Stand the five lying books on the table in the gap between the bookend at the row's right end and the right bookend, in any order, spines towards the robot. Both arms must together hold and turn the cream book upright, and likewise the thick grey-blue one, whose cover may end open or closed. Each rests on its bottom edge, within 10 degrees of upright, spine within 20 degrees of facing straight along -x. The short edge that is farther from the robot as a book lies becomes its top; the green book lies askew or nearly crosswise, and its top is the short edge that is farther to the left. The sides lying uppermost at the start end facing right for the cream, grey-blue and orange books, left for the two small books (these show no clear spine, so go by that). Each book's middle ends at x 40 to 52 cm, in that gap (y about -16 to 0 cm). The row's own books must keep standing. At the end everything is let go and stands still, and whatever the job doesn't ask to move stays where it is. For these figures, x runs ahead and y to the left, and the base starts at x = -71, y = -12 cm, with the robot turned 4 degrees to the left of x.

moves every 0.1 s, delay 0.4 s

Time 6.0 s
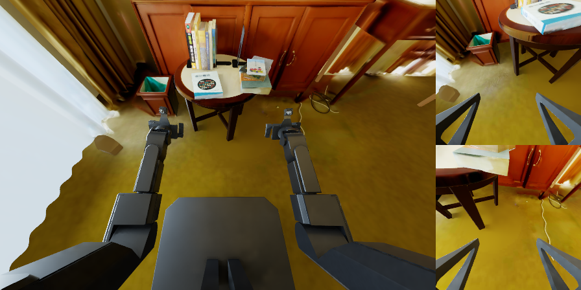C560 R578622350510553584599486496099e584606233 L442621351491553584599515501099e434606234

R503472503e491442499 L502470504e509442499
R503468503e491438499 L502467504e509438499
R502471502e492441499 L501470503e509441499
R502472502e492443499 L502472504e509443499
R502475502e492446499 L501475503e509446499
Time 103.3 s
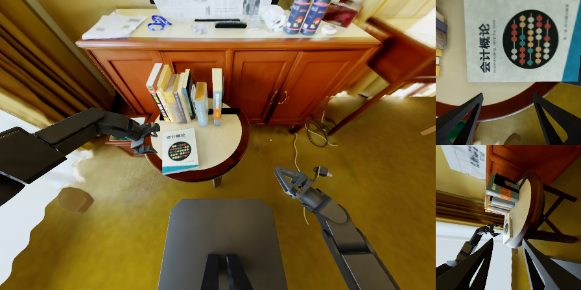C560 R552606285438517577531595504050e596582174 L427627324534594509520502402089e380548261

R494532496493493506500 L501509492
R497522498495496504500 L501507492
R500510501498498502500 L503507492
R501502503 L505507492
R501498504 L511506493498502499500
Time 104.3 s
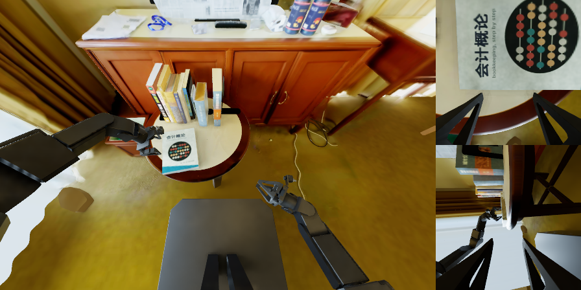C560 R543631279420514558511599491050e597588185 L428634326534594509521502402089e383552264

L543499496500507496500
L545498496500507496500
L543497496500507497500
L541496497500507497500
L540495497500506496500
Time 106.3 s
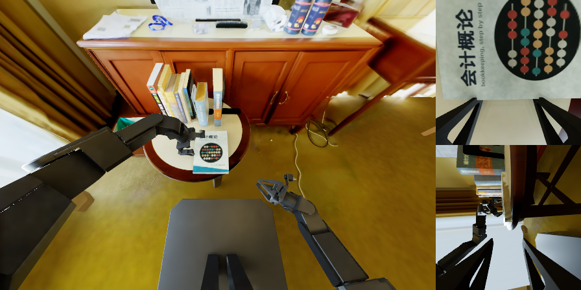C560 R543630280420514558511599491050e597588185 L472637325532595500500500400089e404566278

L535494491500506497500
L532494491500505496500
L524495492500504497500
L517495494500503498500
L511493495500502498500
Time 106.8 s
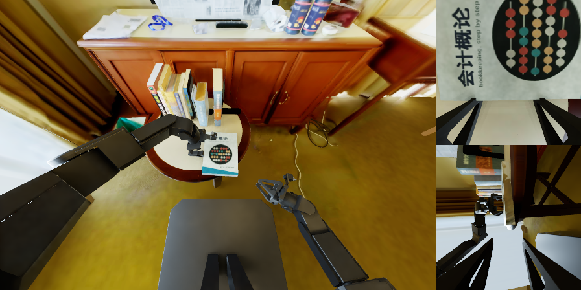C560 R543630280420514558511599491050e597588185 L484637323532595498495500400089e410569281

L509490495500502498500
L506479495500502497500
L504470497500502497500
L504462500502502497500
L501461501502501498500
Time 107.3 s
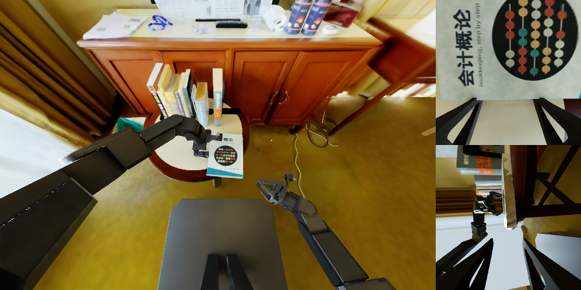C560 R543630280420514558511599491050e597588185 L489637322533595497492500400089e414570283

L500469500
L500477501502500498500
L501486499
L501491499
L501493500
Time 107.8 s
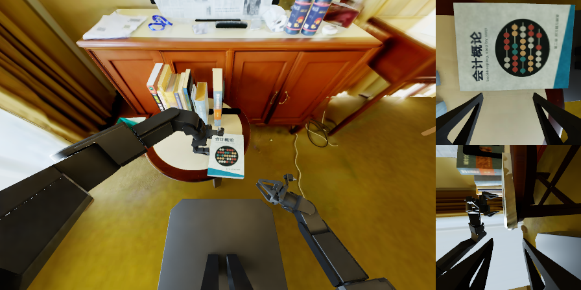C560 R543630280420514558511599491050e597588185 L491626321534594495491498400089e412567284

L501493500
L501493500
L501493500
L500495499
L500497499
L500498499
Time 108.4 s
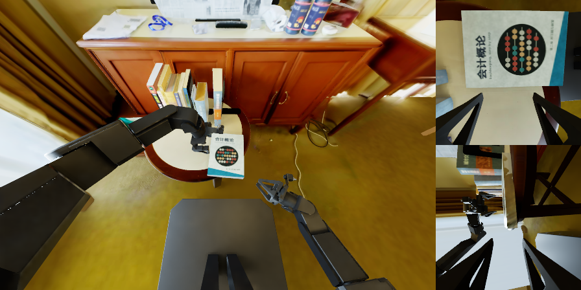C560 R543630280420514558511599491050e597588185 L491623321534594496491499400089e410566284

hold
hold
hold
hold
R497502501501501501509
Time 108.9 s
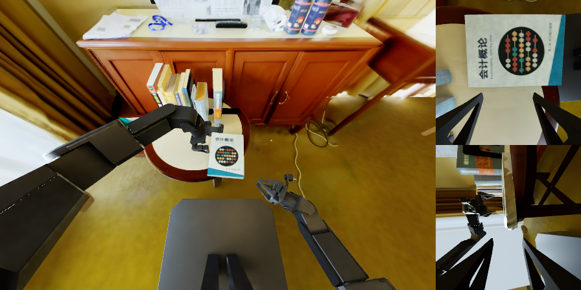C560 R543630280420514558511599491050e597589186 L491621321536593497491500400089e410566284

R493504503502502503509
R485509507503504505517
R477512510504506508513
R471512513503506508515
R470512515501504506508
R472507517
R472503519
R475500518
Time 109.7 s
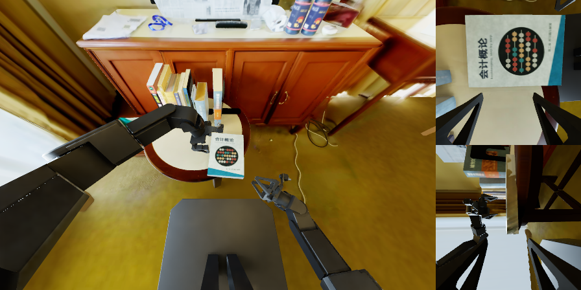C560 R538632283422504563503600498072e591593188 L491621321536593497491500400089e410566284

R475499516
R479500512
R482499510
R487500506500500500477
R491500503500500500477
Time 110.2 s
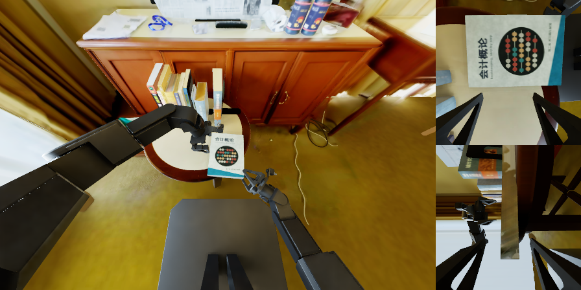C560 R527635292424500565500600499077e582599196 L491621321536593497491500400089e410566284

R494500501500500500488
R495501500
R495500500
R495500499
R495499499
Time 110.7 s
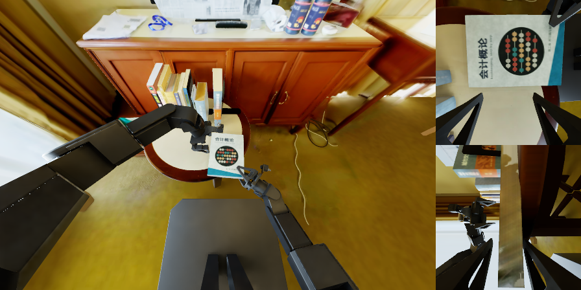C560 R522635296424500565499600499052e579601199 L491621321536593497491500400089e410566284

R495499499
R496499499
R498499499
hold
hold
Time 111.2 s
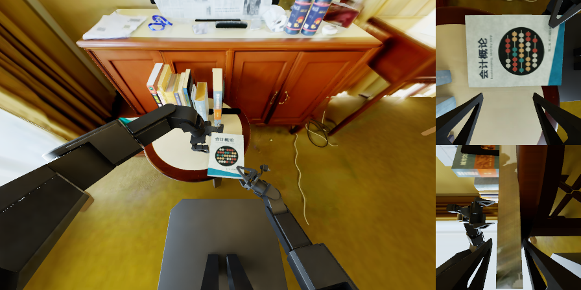C560 R522635296424500565500600499053e578602199 L491621321536593497491500400089e410566284

hold
R499499500500500500460 L500495499498498498500
R499499500500500500460 L499490498495496496500
R500499500500500500461 L496480496490492493500
R500498500500500500479 L494473494485488490500
R500495500500500500480 L491467494482485488500
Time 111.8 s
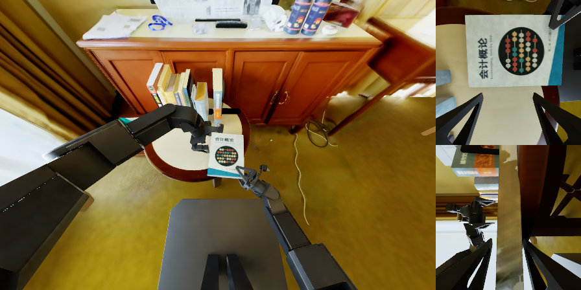C560 R521635296424500565500600499047e578602199 L491621321536593496492499400089e409565284

R500493500500500500480 L491464492480483486500
R501480499 L491468491479483486500
R503469497502498500490 L492474486477483485500
R507452492503496500490 L492484486477483486500
R511438491505495500490 L492487486477483486500e481500476
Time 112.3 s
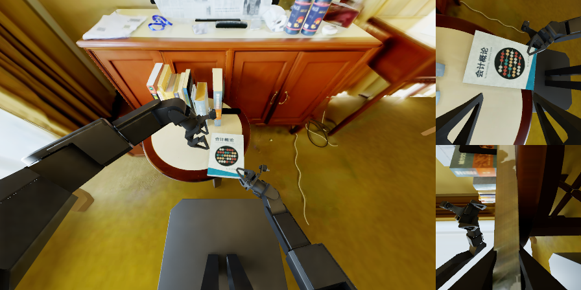C560 R521635296424501565500600498021e578601198 L490607318556581482509472404089e403563280

R514421491507494502490 L493488486477483485494e482501474
R512412491509493503490 L491490486477483486494
R513415492510493502490 L492495485476483485495
R512423491509494502490 L493499485477483485500
R507443493507495501490e514490495 L493505485477483485500
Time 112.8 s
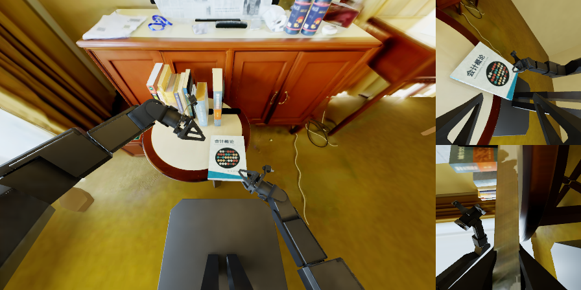C560 R522625290420507560501599490021e583597192 L486593314583551476522431431088e393562270

R505456495507497501490e507494496 L493509484476483486500
R502470499506499502490 L493512486478485487500e499520462
R501478500505499502490 L495511487482488489500e503523461
R501483501504500502490 L497507492487490491500
R501483501504500502490 L503503493492494493500
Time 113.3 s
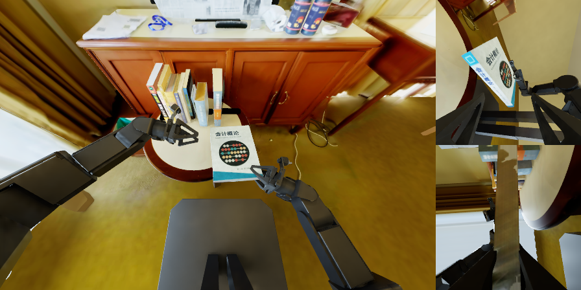C560 R528600286415505552502600493021e595591188 L483589309598516492513405473083e387565256

R501483501504500502490 L502500497496497496500e506511488
R501483500504500502490 L503502497e506509491
R500486500504500501490 L504501498
R500492500 L503501497
R500497500 L503501498
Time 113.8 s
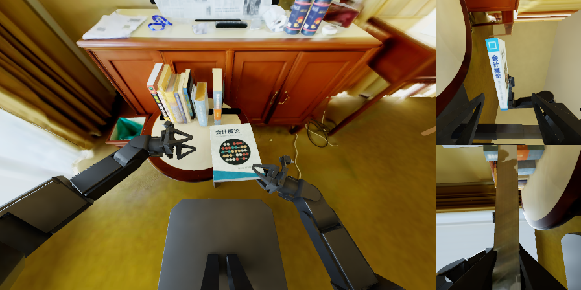C560 R528598285415504552501600495021e595591187 L479593306600501508502400499083e386570243

L503501498
R500498500 L503501498
L502502498
L501501498
hold
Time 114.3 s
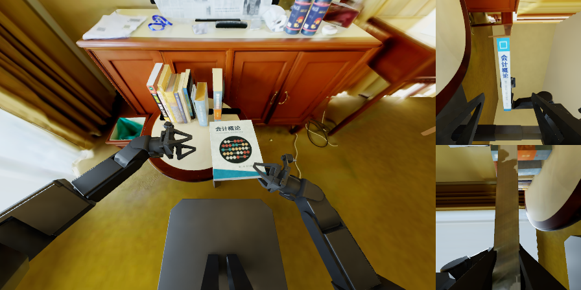C560 R528594285415501552500600498021e595591187 L479593306600500509500400499083e387572241

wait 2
L505500500
L509501501
L519500502e518520498
L525500503500502500500e524526498
L532493504501500496500
